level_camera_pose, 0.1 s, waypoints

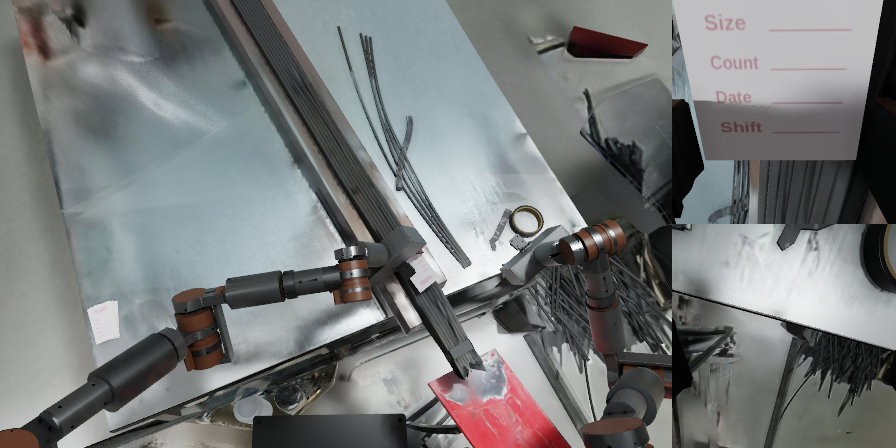R 423 1192 393, 1 96 28, 77 -19 61, 72. L 153 1157 382, 48 84 25, -70 54 -48, 56. Camera 1315, -1 93 37, 100 1 0
R606798348501596528577481561072 L538789345548584525430554452056

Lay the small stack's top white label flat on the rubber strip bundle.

L540792344547585525426553459052
